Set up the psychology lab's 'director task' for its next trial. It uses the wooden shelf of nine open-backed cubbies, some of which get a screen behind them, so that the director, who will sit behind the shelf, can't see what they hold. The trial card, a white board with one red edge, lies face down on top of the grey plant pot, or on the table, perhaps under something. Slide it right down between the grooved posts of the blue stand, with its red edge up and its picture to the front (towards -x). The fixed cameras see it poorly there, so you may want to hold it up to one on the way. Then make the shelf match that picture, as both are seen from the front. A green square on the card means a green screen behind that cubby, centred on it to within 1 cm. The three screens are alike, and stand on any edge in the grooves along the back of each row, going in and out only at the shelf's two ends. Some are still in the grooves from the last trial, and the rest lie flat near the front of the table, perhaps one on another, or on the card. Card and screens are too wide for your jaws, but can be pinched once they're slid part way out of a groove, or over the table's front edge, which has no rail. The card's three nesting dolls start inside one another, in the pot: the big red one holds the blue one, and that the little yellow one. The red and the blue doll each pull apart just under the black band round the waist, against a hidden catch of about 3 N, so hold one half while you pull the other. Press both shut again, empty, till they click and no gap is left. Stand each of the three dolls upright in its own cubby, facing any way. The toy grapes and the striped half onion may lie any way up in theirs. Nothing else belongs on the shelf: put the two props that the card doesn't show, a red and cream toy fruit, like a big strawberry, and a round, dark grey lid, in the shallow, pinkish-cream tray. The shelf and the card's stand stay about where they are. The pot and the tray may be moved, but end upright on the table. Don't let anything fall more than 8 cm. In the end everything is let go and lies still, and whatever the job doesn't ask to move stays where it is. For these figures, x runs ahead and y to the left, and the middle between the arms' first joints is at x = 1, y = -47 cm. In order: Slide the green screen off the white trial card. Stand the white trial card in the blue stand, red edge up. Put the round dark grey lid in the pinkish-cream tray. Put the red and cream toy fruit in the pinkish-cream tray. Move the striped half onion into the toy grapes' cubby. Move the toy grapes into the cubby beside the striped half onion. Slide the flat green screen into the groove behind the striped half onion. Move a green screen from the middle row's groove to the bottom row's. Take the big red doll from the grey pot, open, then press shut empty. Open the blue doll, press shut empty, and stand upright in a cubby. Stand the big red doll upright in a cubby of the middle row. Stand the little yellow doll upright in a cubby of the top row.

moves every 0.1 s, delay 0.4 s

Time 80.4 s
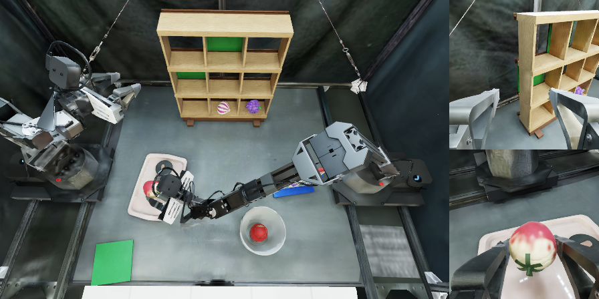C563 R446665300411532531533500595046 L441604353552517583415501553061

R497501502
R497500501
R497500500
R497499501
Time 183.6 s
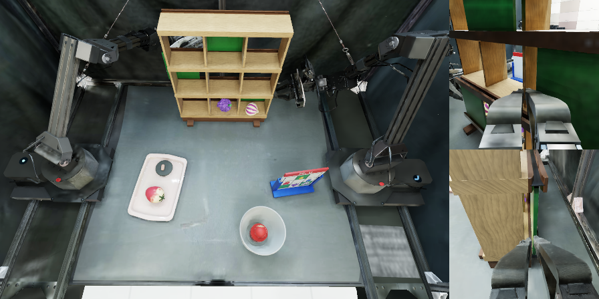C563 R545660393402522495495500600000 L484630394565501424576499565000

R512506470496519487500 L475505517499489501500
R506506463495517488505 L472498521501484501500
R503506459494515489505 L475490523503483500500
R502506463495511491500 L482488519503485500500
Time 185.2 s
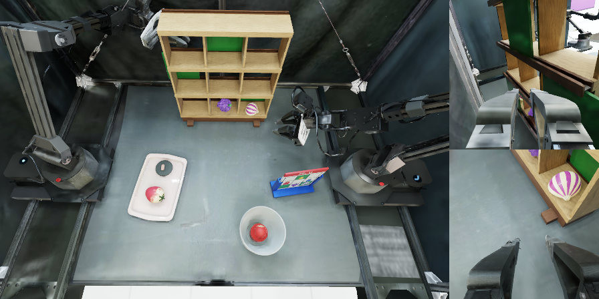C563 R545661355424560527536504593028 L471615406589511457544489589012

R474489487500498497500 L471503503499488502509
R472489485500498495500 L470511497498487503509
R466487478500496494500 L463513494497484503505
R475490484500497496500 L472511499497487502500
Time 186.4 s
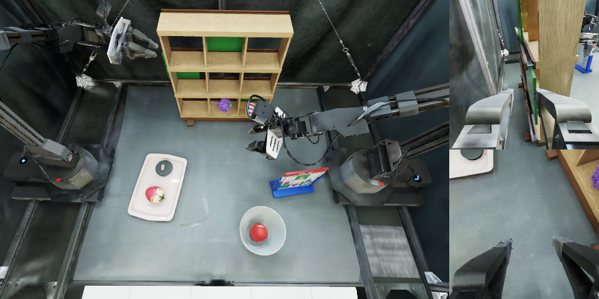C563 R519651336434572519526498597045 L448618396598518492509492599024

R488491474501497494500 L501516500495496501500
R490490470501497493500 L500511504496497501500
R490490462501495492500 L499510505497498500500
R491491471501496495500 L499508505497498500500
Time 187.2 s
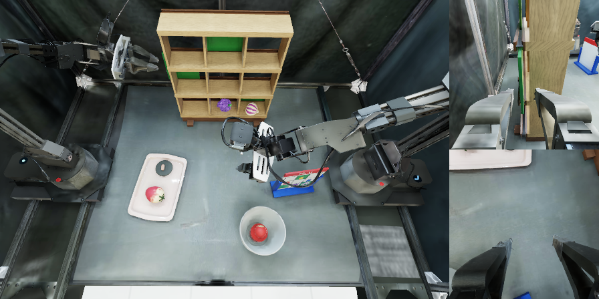C563 R512645315445582516517493598045 L448625391598518501499497600024

R503494471500496494500
R506495469499495493500
R509495462499494492500
R506496471499495495500
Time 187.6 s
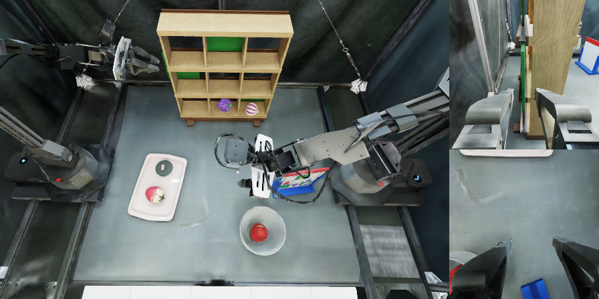C563 R513643304452587513511492599046 L448627392598518502498499600024

R508496472498495495500
R512497471498495494500
R516498465497494493500
R512498473498495495500
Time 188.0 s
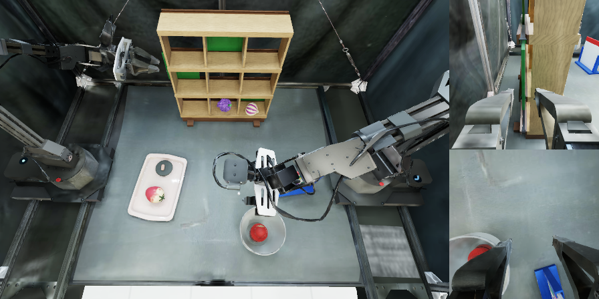C563 R516643293460591509505492600046 L448628392598518502499500600024

R512499474498495495500
R511500475498495495500
R513500473498494494500
R511499476498495495500
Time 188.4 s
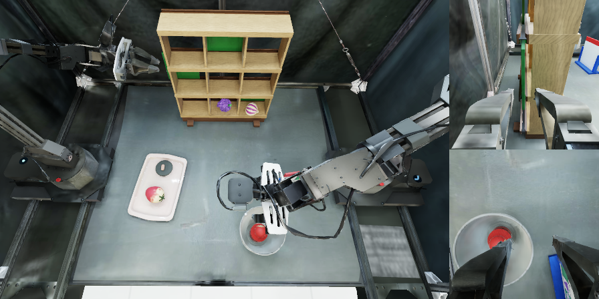C563 R522643282467594504498495600046 L448628392598518501499500600024

R506499484499497497500
R501503491
R498506495
R497509497
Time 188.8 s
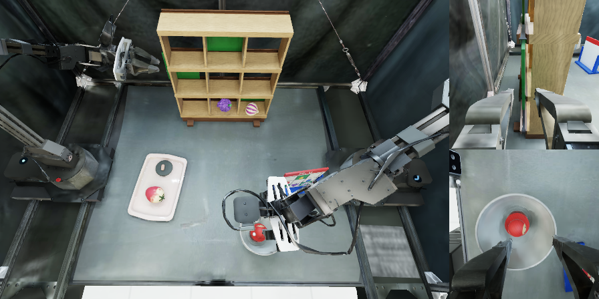C563 R527644274474597500492498600046 L448628392598518501499500600024

R499509499
R500510500
R500510500
R499509499500500500500
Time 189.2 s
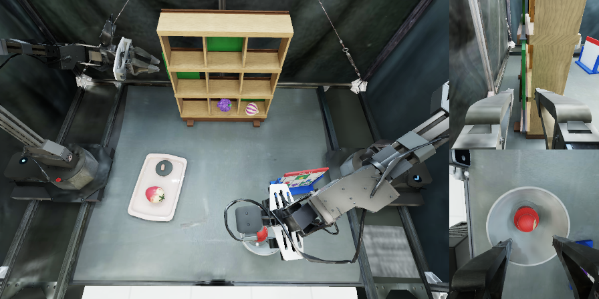C563 R529645270476597498490499599046 L448627392598518502499499600024

R499508500
R500506501
R499503502
R500502502
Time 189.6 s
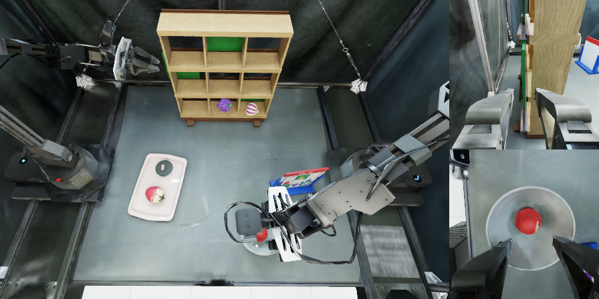C563 R529648270476597498490500599046 L448627392598518502499499600024

R499501502
hold
hold
R499501502
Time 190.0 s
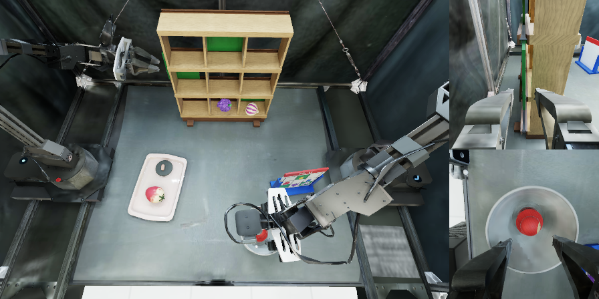C563 R529650270476597497489500599046 L448627392598518502499499600024

R499501501
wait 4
L504499501
L509499502
L513499501
L514500501
L515501501
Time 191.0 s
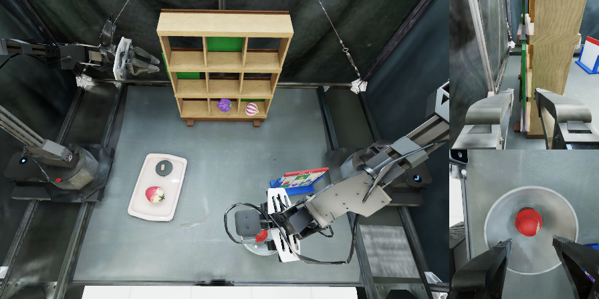C563 R529650270476597498489500599046 L448627392598518502498499600024

L514500501
L514500500
L514501501
L509501501500500499495
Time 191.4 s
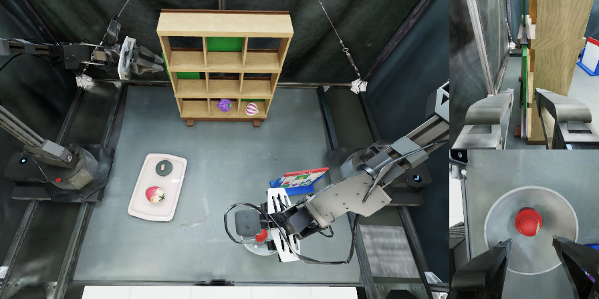C563 R529650270476597498490500599046 L452627393598518502498499600024

L504500501500500500495
L501501500500500500495
L500500500500500500495
L500500500500500500495
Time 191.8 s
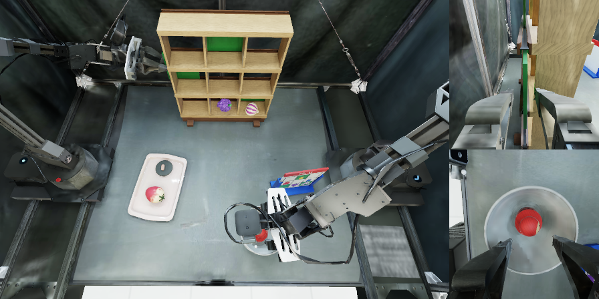C563 R529650270476597498490500599046 L457627393598518502498500600024

L500500501500500500495
L500500500500500500495
L501500500500500500495
L501500500500500500495
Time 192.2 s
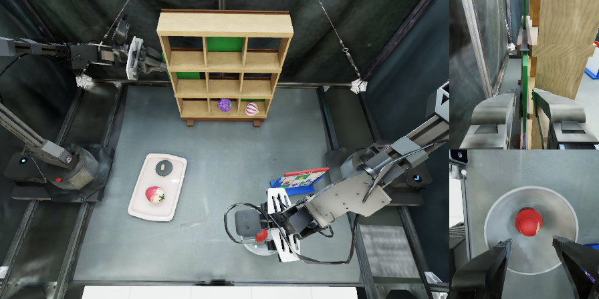C563 R529650270476597498490500599046 L457627393598518502498500600017

L500500500500500500495
L500500500500500500495
hold
hold
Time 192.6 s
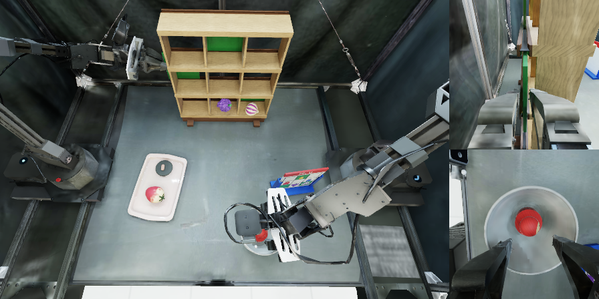C563 R529650270476597498490500599046 L457627393598518502498500600009

hold
L497501501500500500509
L493500504
L488500503
L482501503
L479501503
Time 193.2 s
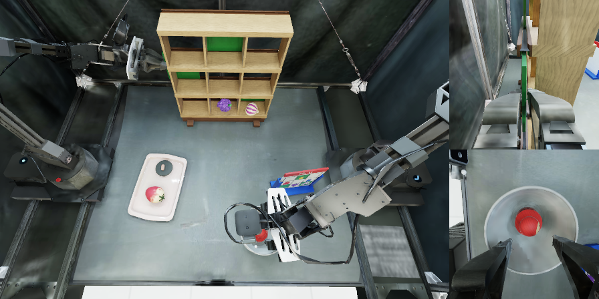C563 R529650270476597498490500599046 L457627393598518502498500600005

L478501502
L483500503
L484501502
L483500502
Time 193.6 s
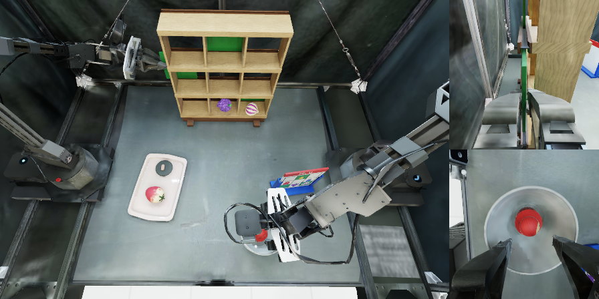C563 R529650270476597498490500599046 L455627393598518500500500600005

L482501502500497500500
L486501501
L487501501
L487500501
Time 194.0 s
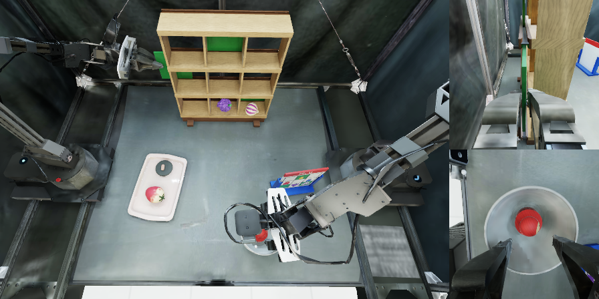C563 R529650270476597498490500599046 L450627393598518500500500600005

L486500501
L485500502
L488501501
L490500501
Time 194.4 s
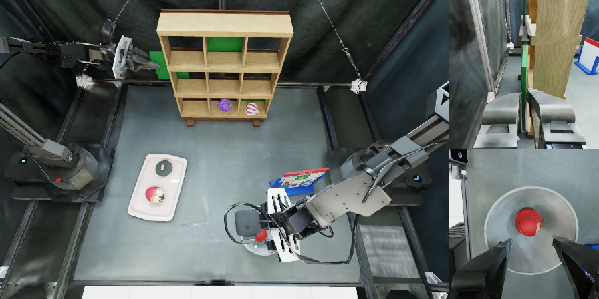C563 R529650270476597498490500599046 L447627393598518500500500600005

L493500501
L494500501
L495500500
L495500500
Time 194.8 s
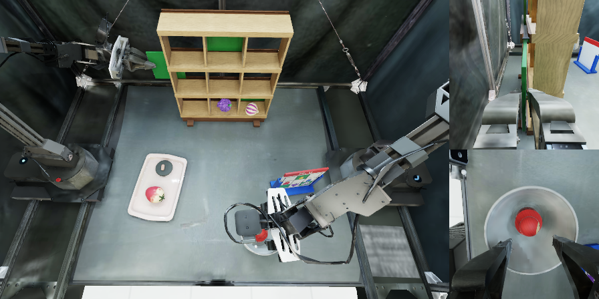C563 R529650270476597498490500599046 L445627393598518500500500600006

L496500501
L497500501
hold
hold
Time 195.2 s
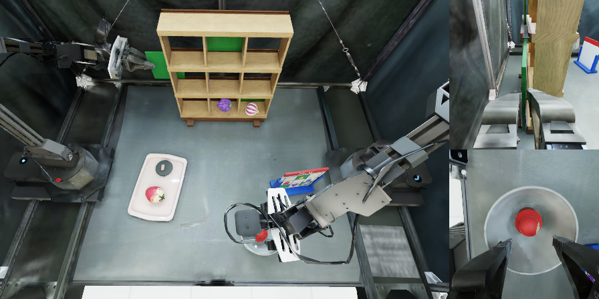C563 R529650270476597498490500599046 L444627393598518501499500600006

hold
hold
hold
hold
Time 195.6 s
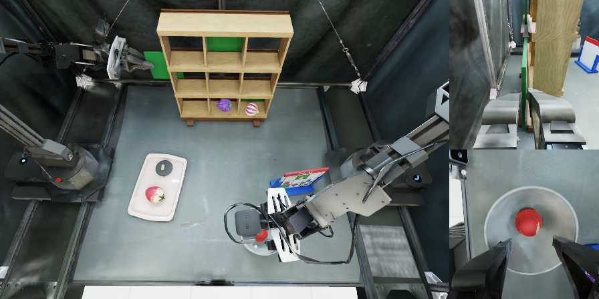C563 R529650270476597498490500599046 L443627393598518502498500600006

L500500500500500500490
hold
L495500500
L489500500
L485500501
L483499502
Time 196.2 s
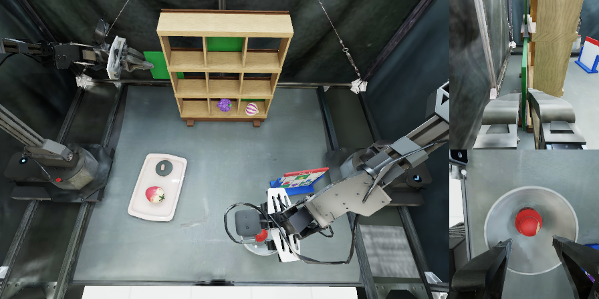C563 R529650270476597498490500599046 L443627393598518502498500600005

L482499502
L483500502
L483500501
L486499499
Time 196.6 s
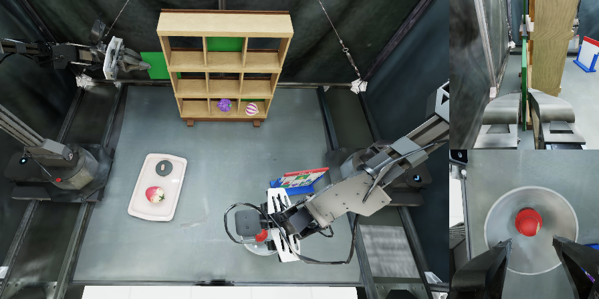C563 R529650270476597498490500599046 L440627393598517501499500600005

L494500495
L500499495
L501515494500503501497
L499528494500503501497
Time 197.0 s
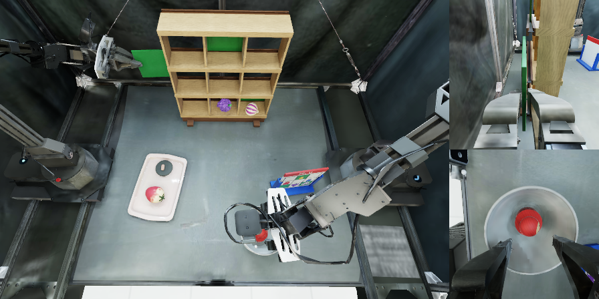C563 R529650270476597498490500599046 L433627395598517505495500600005

L499528493499503501497
L501533493498503501497
L504536493498503500497
L505538493498503500497
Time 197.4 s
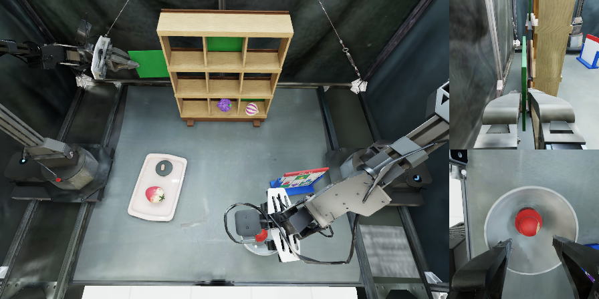C563 R529650270476597498490500599046 L431629394598518505495498600005

L506533492497503500497
L505522493497502500497
L507518493498502500497
L509516493498503500497
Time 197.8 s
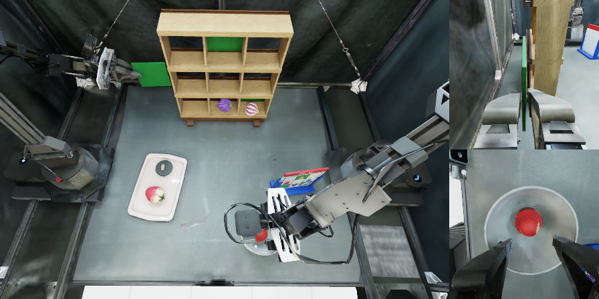C563 R529650270476597498490500599046 L430640394598519504496498600005

L510516493498503500497
L510514492498504500497
L510513492499504500497
L509511492499504500497
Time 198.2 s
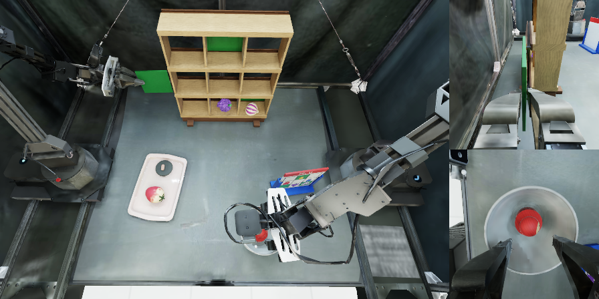C563 R529650270476597498490500599046 L430647394598519505495498600005

L509511491499504500497
L510510492499504500497
L510509492498504500497
L509506491498504500497
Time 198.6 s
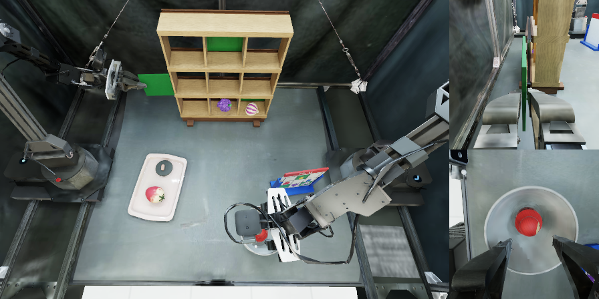C563 R529650270476597498490500599046 L430651394598519505495499600005

L507504492499504499497
L507502492499503499497
L507503492498503500497
L507502491499504500497
